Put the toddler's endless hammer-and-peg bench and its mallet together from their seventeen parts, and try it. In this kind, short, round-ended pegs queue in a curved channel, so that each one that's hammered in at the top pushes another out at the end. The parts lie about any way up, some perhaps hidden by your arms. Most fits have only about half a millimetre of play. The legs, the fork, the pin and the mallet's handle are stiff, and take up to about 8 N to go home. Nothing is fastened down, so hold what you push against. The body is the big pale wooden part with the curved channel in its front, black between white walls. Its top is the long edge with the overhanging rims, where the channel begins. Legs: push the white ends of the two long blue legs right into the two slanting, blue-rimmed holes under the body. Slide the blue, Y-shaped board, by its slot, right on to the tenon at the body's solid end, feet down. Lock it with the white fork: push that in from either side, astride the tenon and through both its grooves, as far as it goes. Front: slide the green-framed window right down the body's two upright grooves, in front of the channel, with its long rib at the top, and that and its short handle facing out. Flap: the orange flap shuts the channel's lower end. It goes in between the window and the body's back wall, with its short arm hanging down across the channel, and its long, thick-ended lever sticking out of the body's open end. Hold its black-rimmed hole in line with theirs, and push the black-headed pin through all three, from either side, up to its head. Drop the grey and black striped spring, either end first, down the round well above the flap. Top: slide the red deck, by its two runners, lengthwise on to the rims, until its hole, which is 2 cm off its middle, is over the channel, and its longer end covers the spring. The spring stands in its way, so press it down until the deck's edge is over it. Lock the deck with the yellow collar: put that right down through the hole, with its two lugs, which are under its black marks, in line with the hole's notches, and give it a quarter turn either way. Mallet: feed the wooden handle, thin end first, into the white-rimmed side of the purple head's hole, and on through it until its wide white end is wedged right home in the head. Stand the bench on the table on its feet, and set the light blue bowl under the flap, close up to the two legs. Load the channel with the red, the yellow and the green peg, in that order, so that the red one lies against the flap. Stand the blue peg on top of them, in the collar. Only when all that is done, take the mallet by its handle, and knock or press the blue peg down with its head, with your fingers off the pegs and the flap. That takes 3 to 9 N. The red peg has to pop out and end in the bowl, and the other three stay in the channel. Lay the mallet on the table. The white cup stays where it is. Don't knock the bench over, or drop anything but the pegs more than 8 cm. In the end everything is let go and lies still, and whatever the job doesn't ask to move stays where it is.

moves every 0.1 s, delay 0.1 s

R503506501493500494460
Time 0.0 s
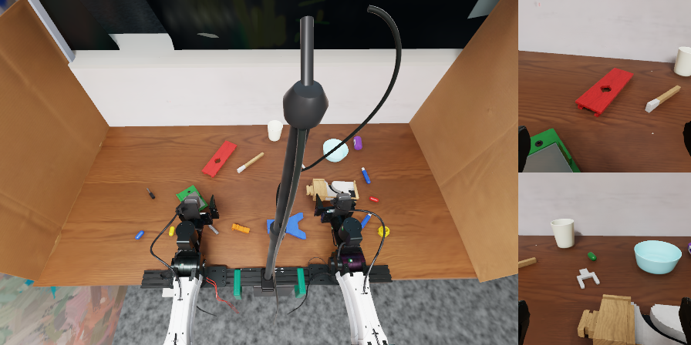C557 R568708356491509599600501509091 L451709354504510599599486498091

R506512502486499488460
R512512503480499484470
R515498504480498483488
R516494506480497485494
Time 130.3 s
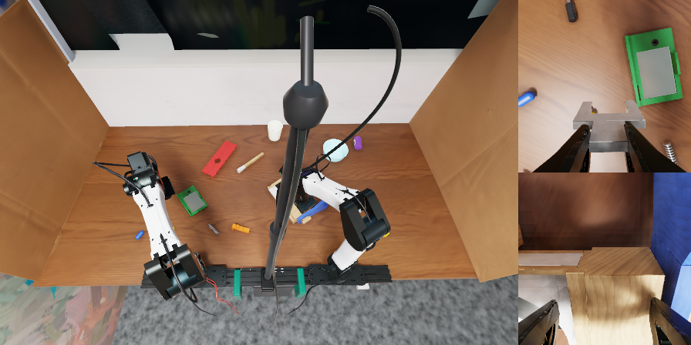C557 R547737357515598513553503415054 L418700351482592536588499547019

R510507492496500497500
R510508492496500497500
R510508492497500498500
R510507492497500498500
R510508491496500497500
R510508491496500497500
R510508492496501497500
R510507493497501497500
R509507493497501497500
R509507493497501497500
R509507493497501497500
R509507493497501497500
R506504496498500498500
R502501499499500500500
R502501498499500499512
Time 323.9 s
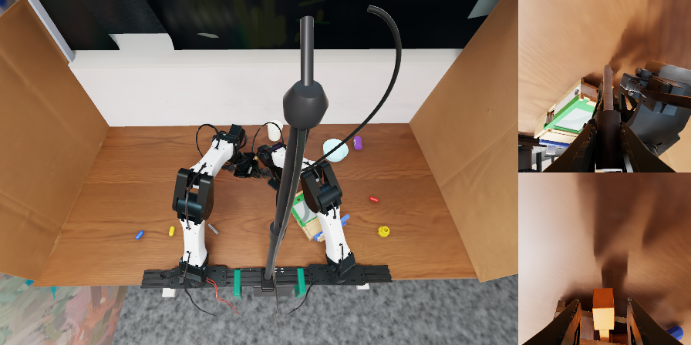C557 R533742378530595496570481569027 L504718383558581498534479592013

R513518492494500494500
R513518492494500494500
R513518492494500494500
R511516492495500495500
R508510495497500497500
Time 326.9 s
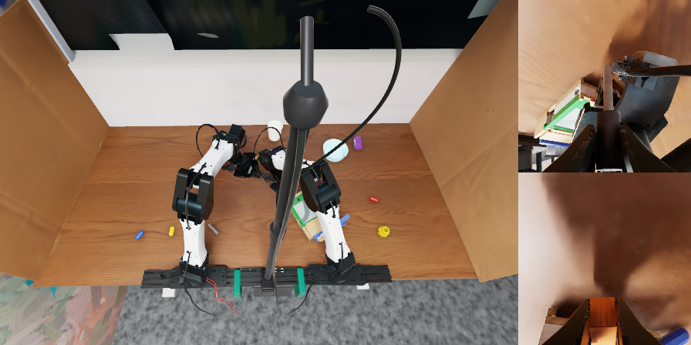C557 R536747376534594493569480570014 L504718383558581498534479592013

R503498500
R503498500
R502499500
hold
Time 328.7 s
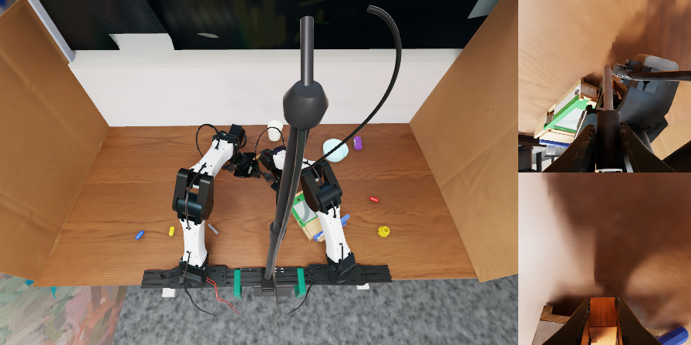C557 R537747376534594492569481570014 L504718383558581498534479592013

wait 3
R497499500
R496499499
R496499499
R496499499
R496499499
R496499499
R496499499
R496499499
R496499500
R497500500
R498500500
hold
hold
R499500500500500500512
R499500500500500500512
R499500500500500500507
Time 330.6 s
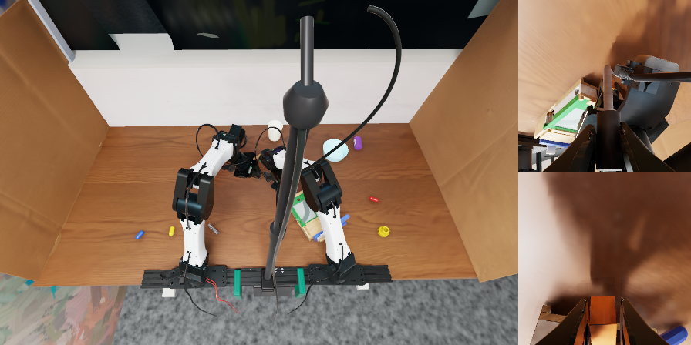C557 R537746376534594493569480569025 L504718383558581498534479592013

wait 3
R498496500
R497491500
R496487500
R494482501
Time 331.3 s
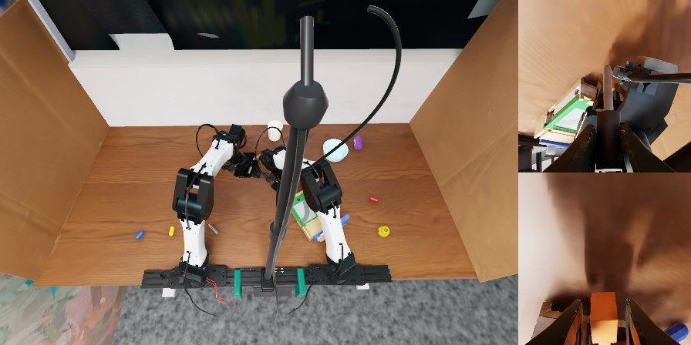C557 R538746375535593491569480569025 L504718383558581498534479592013

R492481503502499502500
R492482503502499502500
R494487503
R495492503
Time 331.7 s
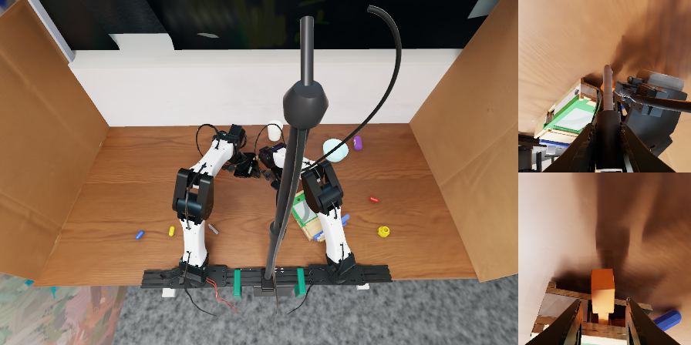C557 R537741375535594492569480570025 L504718383558581498534479592013

R495496503
R496496502
R496496502
R496497502
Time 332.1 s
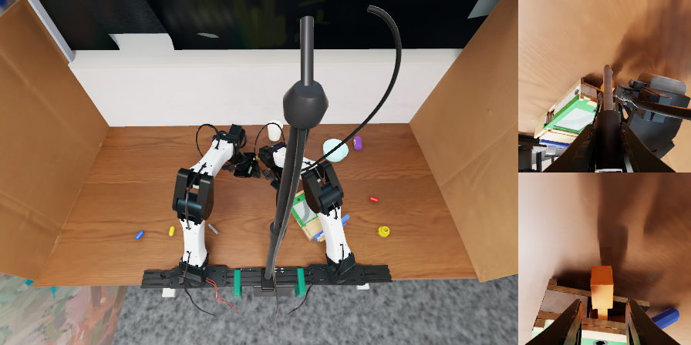C557 R537740376534594493569480569025 L504718383558581498534479592013

R496497502
R497499501
hold
hold
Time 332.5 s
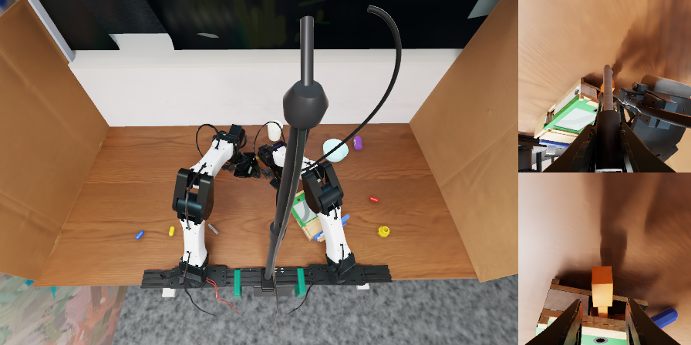C557 R536739376533594494569480569025 L504718383558581498534479592013

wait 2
L500491500504506500490
L499481501509513500490
R500501500 L500474504512515500490
L500473506512515500490
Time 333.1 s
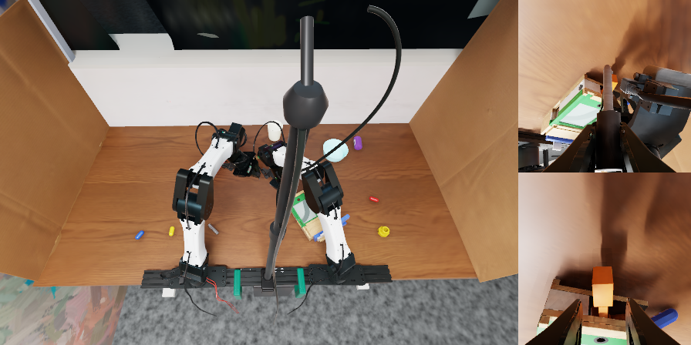C557 R536739376533594494569480569025 L504713382558582497540475588013

L501478504510511500490
R500501500500501500500 L501483504508508500490
L502488501506506501490
L503487500506505501490
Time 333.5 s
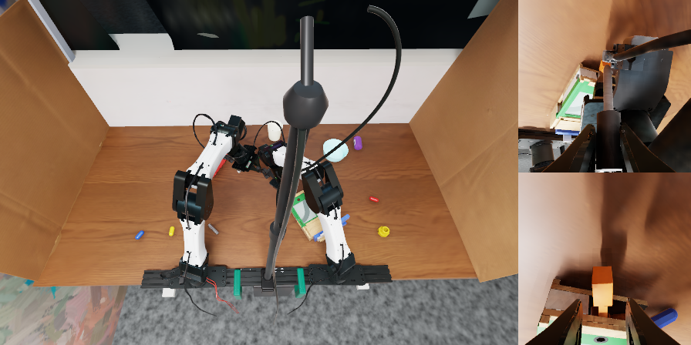C557 R536739376533594494569480569025 L504706383558581498547468582013

L504486499506504501490
L504485497506504501490
L504487497505504500490
L504490498504503500490
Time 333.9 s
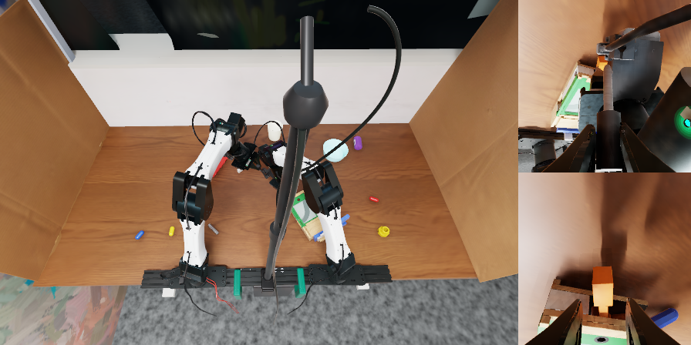C557 R535739376533594494570480569025 L504703383558581499549466580013

L504494499503503500490
L503496498503502501490
L503497498503502501490
L503497498502502501490
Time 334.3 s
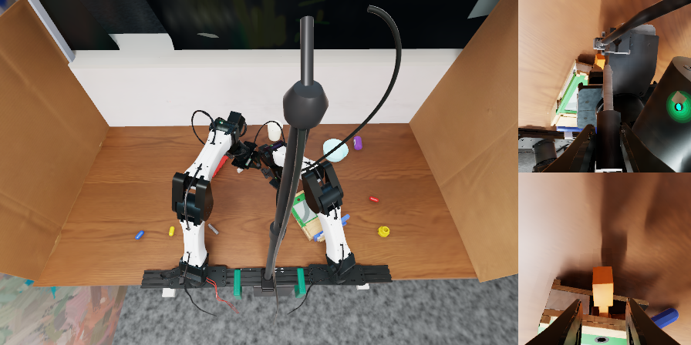C557 R535739376533594494570480569025 L505702383558581500549465580013

L502498498
hold
hold
hold
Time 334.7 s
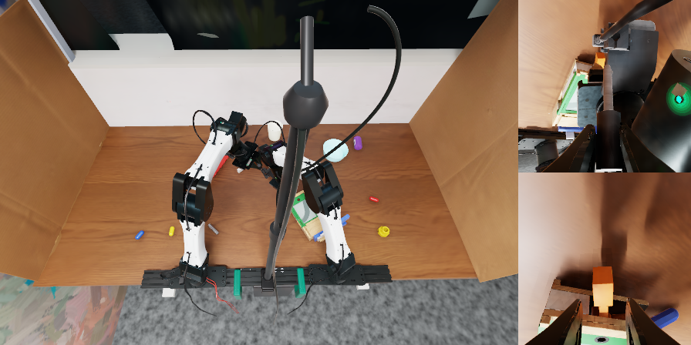C557 R535739376533594494570480569025 L505702382558582500551465579013

hold
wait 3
R505490501 L500499500
R509479501 L499499500
R512471503501498500500 L499499501
